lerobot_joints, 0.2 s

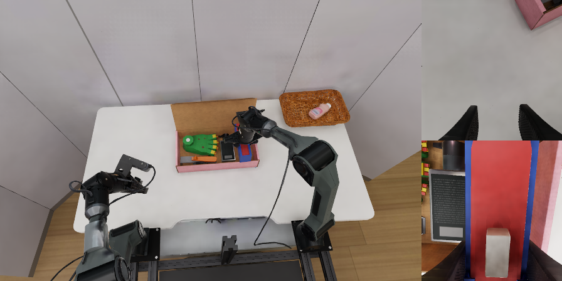R joints 32 110 -79 -8 57 32, 344 -108 123, 12 1 -99, 11 -99 1, 46. L joints 19 53 -29 -20 54 51, 184 303 178, 37 -17 -91, -40 -92 1, 35. Camera -147 23 1051, 48 0 -88, -4 -100 -2
{"right_j1.pos": 31.9, "right_j2.pos": 110.4, "right_j3.pos": -79.2, "right_j4.pos": -8.0, "right_j5.pos": 56.8, "right_j6.pos": 31.9, "right_grip.pos": 46, "left_j1.pos": 18.7, "left_j2.pos": 53.5, "left_j3.pos": -29.0, "left_j4.pos": -19.6, "left_j5.pos": 54.1, "left_j6.pos": 50.9, "left_grip.pos": 35}

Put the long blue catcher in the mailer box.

{"right_j1.pos": 31.0, "right_j2.pos": 110.9, "right_j3.pos": -81.7, "right_j4.pos": -9.4, "right_j5.pos": 56.8, "right_j6.pos": 35.9, "right_grip.pos": 1, "left_j1.pos": 18.7, "left_j2.pos": 53.5, "left_j3.pos": -29.0, "left_j4.pos": -19.6, "left_j5.pos": 54.1, "left_j6.pos": 50.9, "left_grip.pos": 36}
